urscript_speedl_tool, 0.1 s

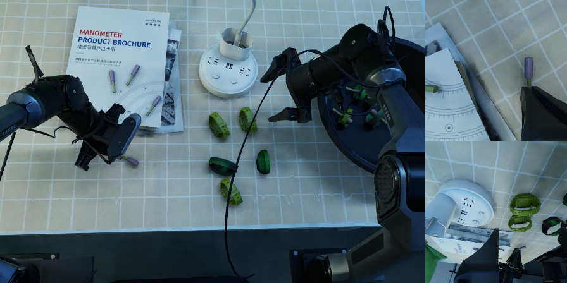R 185 738 336, -48 88 -1, 17 8 -98, 78. L -130 826 239, 33 93 -18, -44 -2 -90, 5. Camera 851, 8 95 31, 100 -9 0

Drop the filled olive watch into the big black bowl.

speedl(in_tool([-0.130, -0.031, 0.172, -0.43, -0.06, -0.66]), a=5) # right
rq_move(52) # right
speedl(in_tool([0.032, 0.068, -0.095, 0.40, -0.02, -1.02]), a=5) # left
rq_move(255) # left
